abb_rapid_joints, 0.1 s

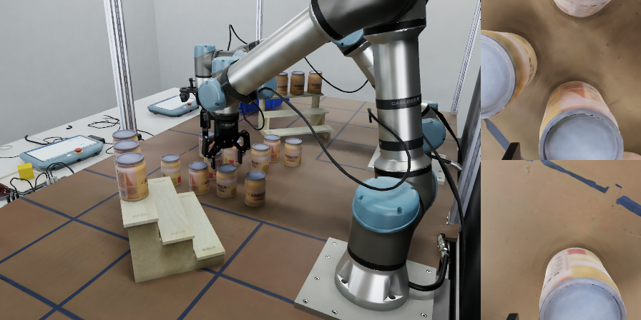R joints 103 -50 69 -110 -90 -13, 703 -78 97, 0 0 -100, 44 -90 0, 87. L joints -100 -103 -112 -55 90 26, 484 148 99, 0 0 -100, -61 -80 0, 87. Camera -47 1052 593, 43 -80 -41, -88 -47 0
T_ROB_R: MoveAbsJ [102.8,-49.5,69.0,-110.2,-90.2,-13.3], vmax, fine, tool0;
T_ROB_R: g_MoveTo 87.3;
T_ROB_L: MoveAbsJ [-100.4,-102.9,-112.0,-55.5,90.3,26.2], vmax, fine, tool0;
T_ROB_L: g_MoveTo 87.0;

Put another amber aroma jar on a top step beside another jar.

T_ROB_R: MoveAbsJ [102.8,-48.5,70.2,-112.5,-90.2,-13.1], vmax, fine, tool0;
T_ROB_R: g_MoveTo 81.6;
T_ROB_L: MoveAbsJ [-100.4,-104.7,-113.3,-52.5,90.3,26.2], vmax, fine, tool0;
T_ROB_L: g_MoveTo 81.6;
